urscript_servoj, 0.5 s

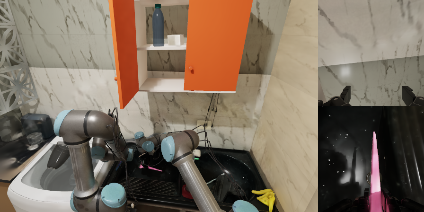R joints 131 -35 66 -113 -97 -40, 494 253 -36, -3 -19 -98, -99 14 0, 25. L joints 95 -84 143 -268 -81 2, 406 527 507, 84 24 48, -25 97 -5, 88. Camera -545 1 996, 90 14 -41, 15 -99 0
servoj([2.2842, -0.6042, 1.1538, -1.9729, -1.6999, -0.6960]) # right
rq_move(183) # right
servoj([1.6665, -1.4742, 2.5036, -4.6834, -1.4133, 0.0398]) # left
rq_move(0) # left

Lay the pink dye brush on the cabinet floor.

servoj([2.3465, -0.9043, 1.3869, -2.0298, -1.8581, -0.7466]) # right
rq_move(254) # right
